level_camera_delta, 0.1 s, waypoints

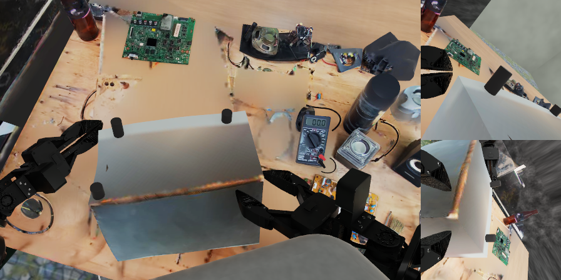R 75 741 198, -69 44 58, 72 33 60, 65. L -244 826 351, 56 36 74, 45 61 -65, 0. Camera 975, 0 93 36, 100 0 0

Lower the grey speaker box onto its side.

R498499499500500501498 L503501502505503506500
